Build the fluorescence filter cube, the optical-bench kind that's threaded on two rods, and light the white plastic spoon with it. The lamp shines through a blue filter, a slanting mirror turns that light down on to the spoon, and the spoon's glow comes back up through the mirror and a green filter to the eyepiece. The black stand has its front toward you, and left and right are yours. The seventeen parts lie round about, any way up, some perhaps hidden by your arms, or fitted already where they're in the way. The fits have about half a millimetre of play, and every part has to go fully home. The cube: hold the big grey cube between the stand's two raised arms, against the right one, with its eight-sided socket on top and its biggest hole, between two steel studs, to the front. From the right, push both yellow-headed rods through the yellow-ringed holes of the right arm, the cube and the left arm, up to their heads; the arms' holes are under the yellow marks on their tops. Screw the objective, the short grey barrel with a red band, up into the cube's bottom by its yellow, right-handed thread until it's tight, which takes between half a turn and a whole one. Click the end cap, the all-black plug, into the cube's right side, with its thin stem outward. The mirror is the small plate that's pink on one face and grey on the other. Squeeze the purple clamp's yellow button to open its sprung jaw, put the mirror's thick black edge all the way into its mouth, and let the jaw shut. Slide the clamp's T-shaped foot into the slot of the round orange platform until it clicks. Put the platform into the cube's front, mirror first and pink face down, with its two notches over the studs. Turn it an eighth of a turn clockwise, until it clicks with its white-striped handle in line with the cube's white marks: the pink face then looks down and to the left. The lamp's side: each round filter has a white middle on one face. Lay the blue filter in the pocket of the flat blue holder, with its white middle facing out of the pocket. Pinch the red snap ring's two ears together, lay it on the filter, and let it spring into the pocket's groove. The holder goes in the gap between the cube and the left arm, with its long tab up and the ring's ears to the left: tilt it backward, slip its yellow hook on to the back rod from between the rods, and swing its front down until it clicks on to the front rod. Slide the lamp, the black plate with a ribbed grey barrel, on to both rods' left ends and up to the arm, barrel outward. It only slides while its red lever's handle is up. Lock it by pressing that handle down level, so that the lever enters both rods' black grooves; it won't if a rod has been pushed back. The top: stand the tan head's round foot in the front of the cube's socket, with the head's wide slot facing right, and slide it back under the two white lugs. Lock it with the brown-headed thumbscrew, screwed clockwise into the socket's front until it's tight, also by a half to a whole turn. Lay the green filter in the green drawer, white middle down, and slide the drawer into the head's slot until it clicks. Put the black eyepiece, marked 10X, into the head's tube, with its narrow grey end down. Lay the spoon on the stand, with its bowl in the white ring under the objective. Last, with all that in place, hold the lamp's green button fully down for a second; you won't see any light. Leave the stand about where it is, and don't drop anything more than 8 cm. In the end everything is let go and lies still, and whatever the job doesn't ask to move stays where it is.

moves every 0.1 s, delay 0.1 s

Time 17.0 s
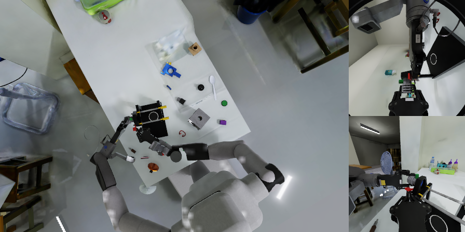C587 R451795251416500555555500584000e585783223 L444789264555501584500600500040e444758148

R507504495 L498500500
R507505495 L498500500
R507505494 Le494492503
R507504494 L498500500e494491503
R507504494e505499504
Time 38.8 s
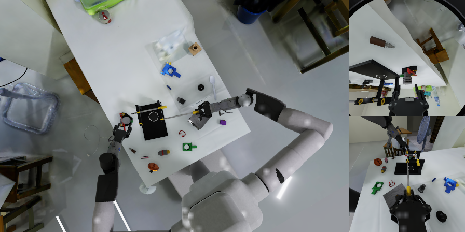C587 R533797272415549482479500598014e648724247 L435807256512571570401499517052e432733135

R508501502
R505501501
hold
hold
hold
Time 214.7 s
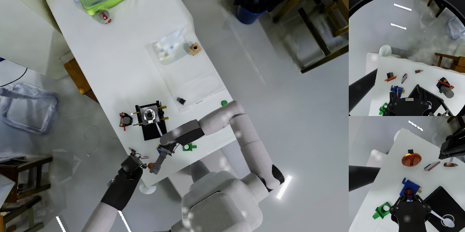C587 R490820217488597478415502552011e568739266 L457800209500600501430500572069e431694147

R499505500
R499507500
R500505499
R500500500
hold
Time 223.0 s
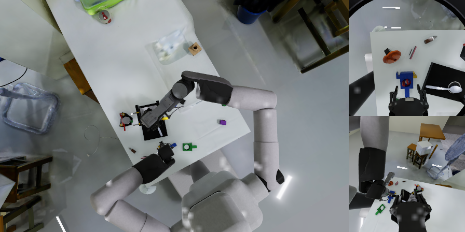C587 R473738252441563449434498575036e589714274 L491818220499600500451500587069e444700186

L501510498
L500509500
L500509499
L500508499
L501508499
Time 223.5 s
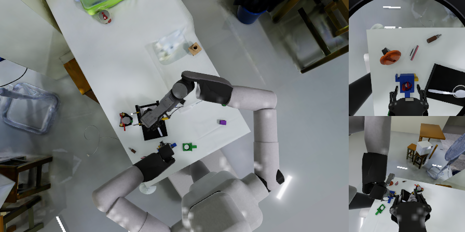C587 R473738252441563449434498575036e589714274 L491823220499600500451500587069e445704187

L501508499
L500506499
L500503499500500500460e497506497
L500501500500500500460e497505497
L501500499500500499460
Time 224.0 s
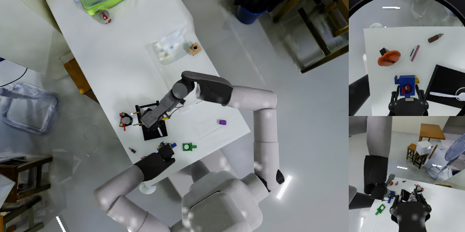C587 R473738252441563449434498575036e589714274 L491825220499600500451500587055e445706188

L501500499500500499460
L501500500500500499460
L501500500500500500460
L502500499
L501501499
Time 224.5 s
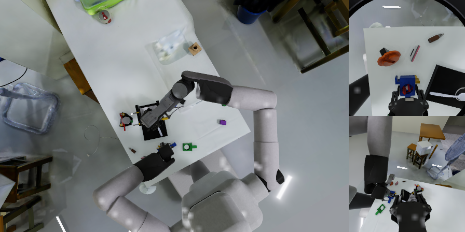C587 R473738252441563449434498575036e589714274 L491825220499600500451500587053e444706187

L502500499
L502500499
L502500499
L502500499
L502500499
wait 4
L498477501501500498490
L497453503503499496490
L488449515509498491490
L483458518512497487490
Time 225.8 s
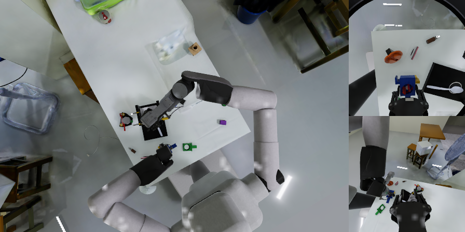C587 R473738252441563449434498575036e589714274 L491815220505600502451501587053e441700180

L477464517512495486490
L479464516512496485490e479500437
L478464517513496485490e482509437
L480464517513495484490
L479463518513495484490
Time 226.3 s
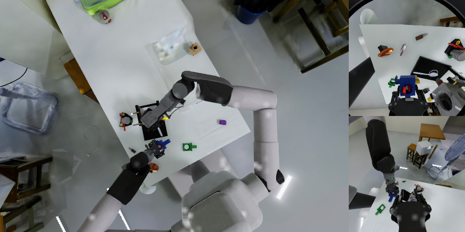C587 R473738252441563449434498575036e589714274 L484796227532592523447497584053e431696153

L478463518513495485490
L477464518512495485490e498517463
L478464518512496485490e499518470
L478465517513496484490
L479465516512495484490
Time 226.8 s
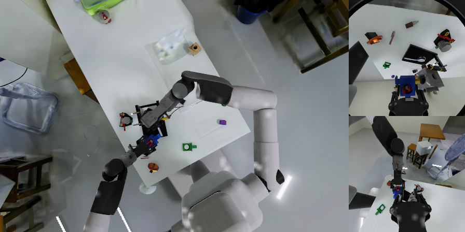C587 R473738252441563449434498575036e589714274 L475777236555572543441496581053e430702135

L478466516512495484490
L478465516512496485490
L477466516512496485490
L478466516512496485490
L485482509507497491490
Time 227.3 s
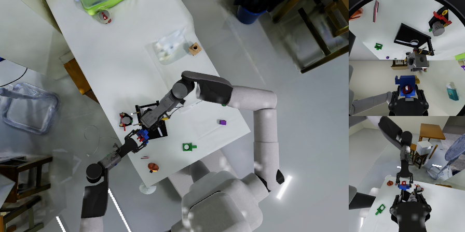C587 R473738252441563449434498575036e589714274 L467759244569542559436497577053e430706130

L493496503
hold
L499499501
L499499501
L498499501
L498498501
L499498501
L499499501
L499499501
L499499501
L499499501
L499499501
L499499500
hold
R494505495
R490509491500501500500
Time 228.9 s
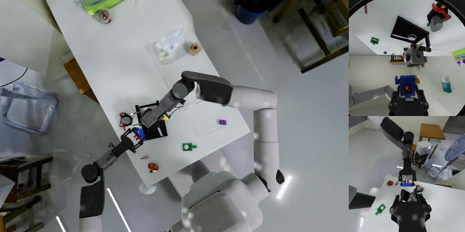C587 R472738252441563449434498575036e589714274 L464756245570536562434498575053e430707130

R490511488
R493510489
R494508492
R495507493
R495507494500500499500
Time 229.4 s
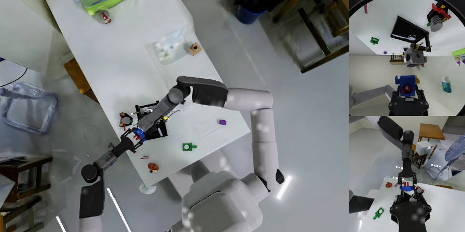C587 R468741249440563450434498575036e586715274 L464756245570536562434498575053e430707130

R496507494
R496508495
R496508495
R497507496
R498504498499500499464
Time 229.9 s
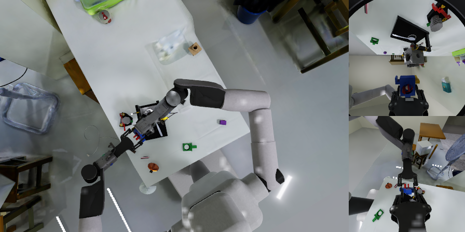C587 R466743247441563450434498575036e585716274 L464756245569536562434498575053e430707130

R499503499500500499464
R500503499500500499477
R500503499500500499482
R500503500500500499482
R500503499500500499482
R500503499
R500503500
R500503500
R500503499
R500503499
R500503500
R500503500
R500503499
R500503499
R500503500
R500503500
R500503499
R500503499
R500503500
R500503500
R500503499
R500503499
R500503500
R500503500
R500503499
R500503500
R500503500
R500503499
R500503500
R500503500
R500503499 L500500500500500500516
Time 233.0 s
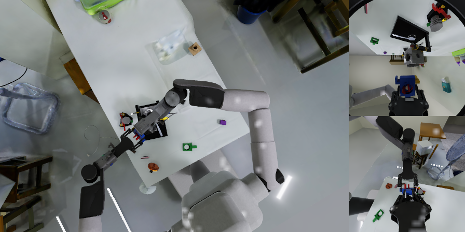C587 R466743246441563450434499575020e584716274 L464756245569536562434498575053e430707130

R500503499 L500500500500500500516
R500503500 L500500500500500500513
hold
hold
hold
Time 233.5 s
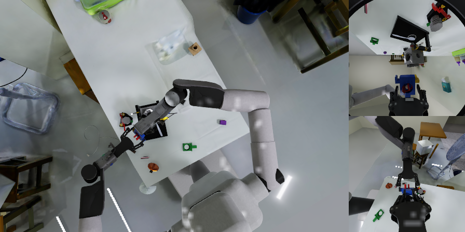C587 R466744246441563450434499575020e584716274 L464756245569536562434498575067e430707129

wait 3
L489495491499499500500
L478490482498498499500
L470487479498497499500
L481492488
L488498498495492497500
L491503500490488493500
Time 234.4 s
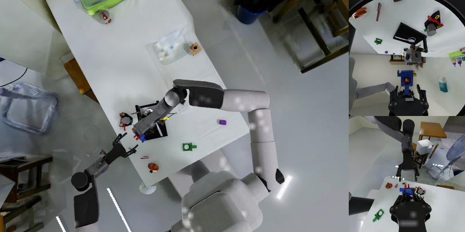C587 R466744246441563450434499575020e584716274 L456752238568537563431502572067e431707123

L491504500490486491500
L491506500490486491500
L492507499489486490500
L491506500489486490500
L492506500490486490500
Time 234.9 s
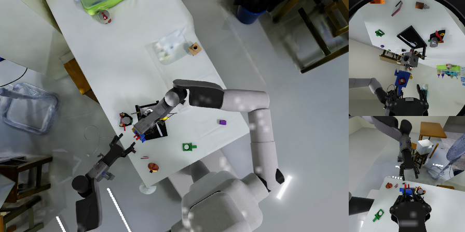C587 R466744246441563450434499575020e584716274 L451755239557540572418527550067e433709118

L492507501491486490500
L493508500491486490500
L493508500491486489500
L493508500491486489500
L493510500491486489500
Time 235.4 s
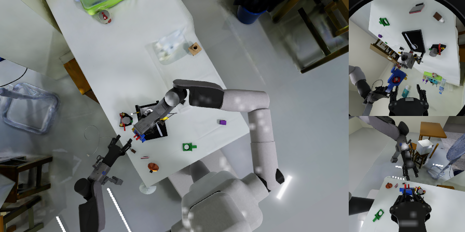C587 R466744246441563450434499575020e584716274 L447757240545542578416549522067e434710114

L494510500492487488500
L494511500492487488500
L494511500492486488500
L495511500492487488500
L495512500492487487500
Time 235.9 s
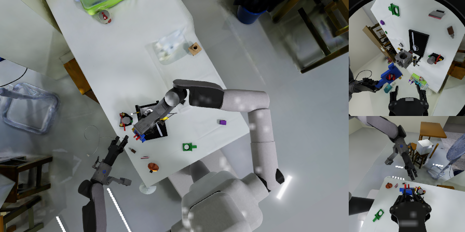C587 R466744246441563450434499575020e584716274 L443761241534545582427568493067e435711112

L494512500493487487500
L494512500493487487500
L495512501493486487500
L496513501493487487500
L496513501494487486500
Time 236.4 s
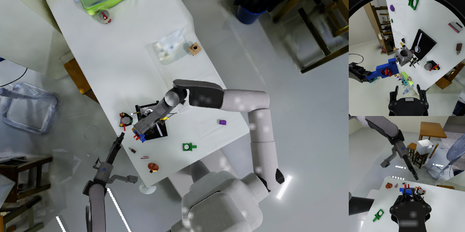C587 R466744246441563450434499575020e584716274 L440765242525548584450581469067e435712111

L495514501494487486488
L497514501494488486488
L497514502494488486492
L497515502494488486500
L497515502494488486500e498505503
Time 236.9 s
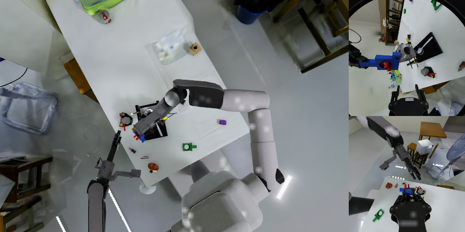C587 R466744246441563450434499575020e584716274 L437771244518550585482586453056e435712112

L497515502494488486500e498506504
L498515502494488485500
L499516502494488485500
L498515503495488486500
L498516503495488486500
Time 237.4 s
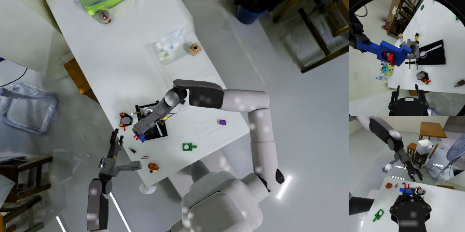C587 R466744246441563450434499575020e584716274 L436777245513554583517581444056e434713115

L498517502494488485500
L498517502494488485500
L498517503494488486500
L498517503495488486500
L498517504495488485500
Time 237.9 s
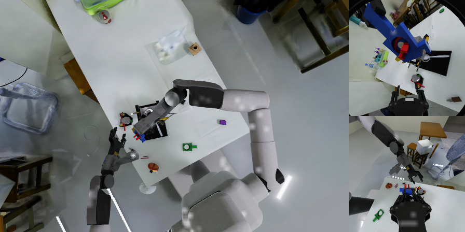C587 R466744246441563450434499575020e583716274 L434784247510558581551567445056e432714120

L498517504495488485500
R495504508498504494490 L499516504495489486500
R490508517497508488490 L499517504494489486500
R487507526497511487490 L498517505494488486500
R486504530498512488490 L499517505495488485500
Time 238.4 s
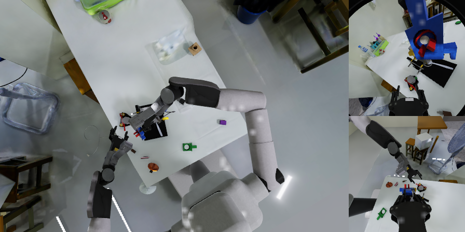C587 R464747251445568452441509580020e579715273 L434792250509563577577544454056e430715125

R485506531498513488490 L500518504495489485500
R485507528498513489490 L499518504494489487500
R491505517499508494490 L499511503496493492500e499508506
R494509511499507495490 L500510503497494493500e500509505
R495513510498508493490 L500512502496492491500
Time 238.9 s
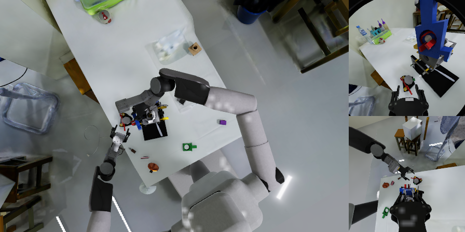C587 R458751264449576460461521590020e569711270 L434799252510567574592522467056e429718131

R495515508497508493490e487495495 L500512502496493491500
R496509504498505495490e492493496 L500507502498496495500
R499507506500504496490 L500507501498497496500
R499505504499503496490 L500507501498496495500
R500507503499503496490 L499506501498496496500
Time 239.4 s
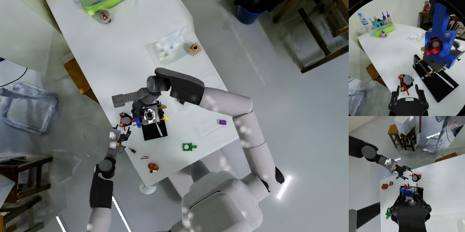C587 R456757267453580462472527592020e564710269 L434803253512569571597509476056e429720133

R500507502499503497490 L500506501498497497500
R500506502499503497490 L500505501498497496500
R500506502498503497490 L500506501498497496500
R500506502498503497490e496494498 L499505501498497497500
R500505501499502498490e498493498 L500504501498498498500
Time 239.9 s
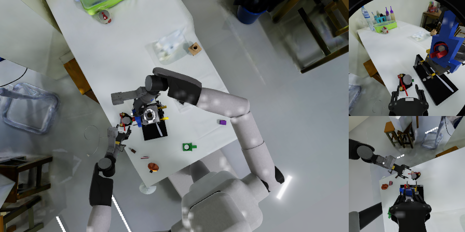C587 R456761268455581463479531593020e562710268 L434805254512570570598502481056e429721135

R500502504 L500502500
R500497501
R500497500
R500498500
R500498501
R500498500
R500498500
R500498500
R500498500
R500498500
R500498501
R500498501
hold
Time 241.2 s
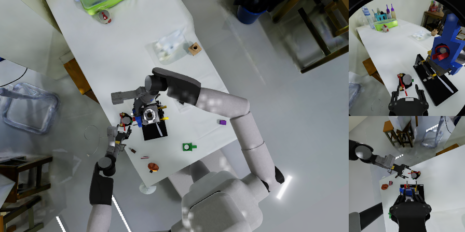C587 R456762269456582464481531593020e561708267 L434806254512571569598500482056e429721136

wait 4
R500503500
R501506500
R501509500
R502510499
R501509499
R501509499
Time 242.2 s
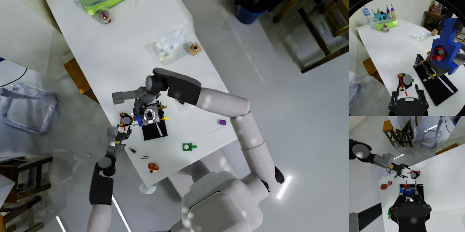C587 R457764269456582464481531593020e562709268 L434806254512571569598500482056e429721136

R501509499e501497500
R501506499e501495500
R503506502
R502505501
R503508500
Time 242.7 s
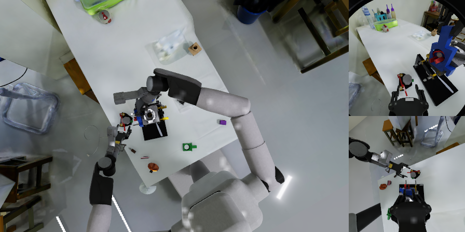C587 R457767269456582464481531593020e562709268 L434806254512571569598500482056e429721136

R503510499
R503508499
R501507499
R501509499e499497500
R501510499e499497499
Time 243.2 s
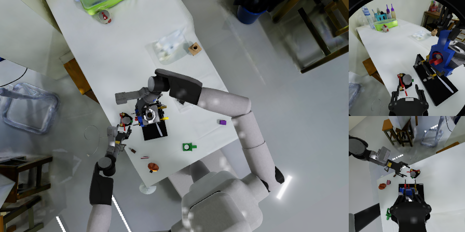C587 R458770269455582463481531593020e563710268 L434806254512571569598500482056e429721136

R501509501
R500509501
R500510501
R500511501
R500508500
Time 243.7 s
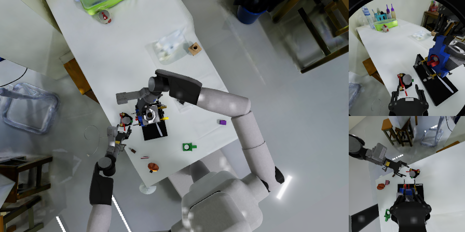C587 R458773270455582464481531593020e563710268 L434806254512571569598500482056e429721136

R500506501
R499505504
R499505505
R500504500504501500490
R501504496507501501490
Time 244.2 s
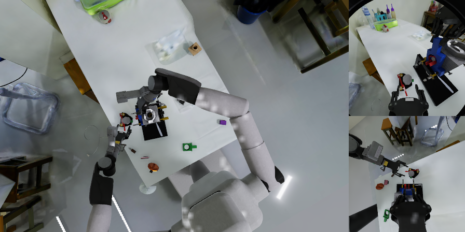C587 R458775271456582464481530593020e562711268 L434806254512571569598500482056e429721136

R502503493508500502490
R503503493508500501490e512495505
R502503495506500501490e507493502
R503504496506499501490
R503504495508499501490
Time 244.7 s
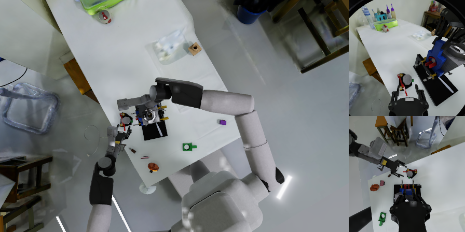C587 R458775269453584475481518596020e567709270 L434806254512571569598500482056e429721136

R503503496506500500490
R503503495506500500490
R503504495507500501490
R503504496505500501490
R503503496505500501490
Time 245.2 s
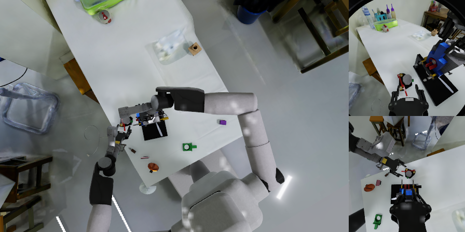C587 R458776266451586484480506598020e570709271 L434806254512571569598500482056e429721136

R503503495507500501490e504495501
R502503496506500500490e502493500
R502502498503500500490
R501502500
R501502500
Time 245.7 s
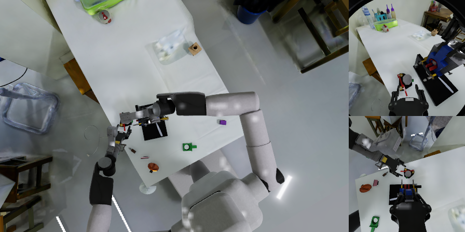C587 R459776264450586491480499598020e572708271 L434806254512571569598500482056e429721136

R501502500
R501502500
R501502500
R501502500
R501502500
R501502500
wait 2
R500501500500500500514
R500500500500500500508
R500500499500500500506
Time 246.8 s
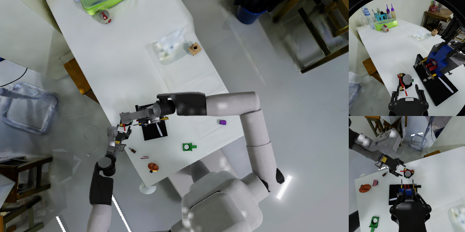C587 R459777265450586491480498598024e572708271 L434806254512571569598500482056e429721136

R499498499
R507486500
R515473502
R517463505e520473501
R510473503e513476499
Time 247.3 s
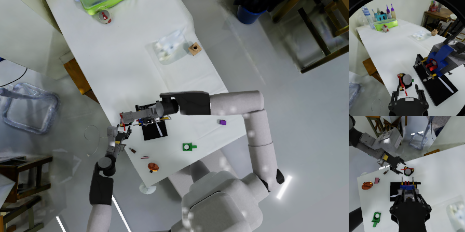C587 R464772265450586491481499598028e577706272 L434806254512571569598500482056e429721136

R517483506500499503500
R528487506499499505500
R529488509499500506500
R526501506498500506500
R526515505498500505500
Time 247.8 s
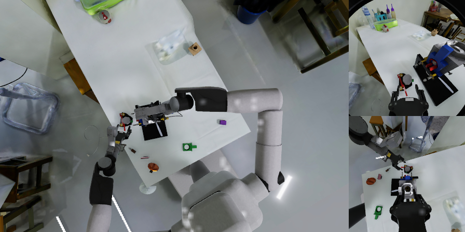C587 R475765268444583490480499598028e591701273 L434806254512571569598500482056e429721136

R529524505498500504500
R519516502498500503500
R519515502498500503527
R522518503498499505527
R529524505497500504517
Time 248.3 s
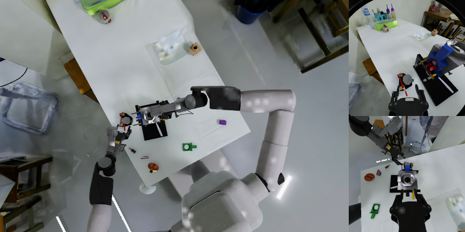C587 R486774271438578488480499598044e605707273 L434806254512571569598500482056e429721136

R521517503498501503500
R517518501499500503500 L501508508
R518523502499499504500 L503516516501500500500
R522528503497500503500 L506519519
R515520502 L504514512
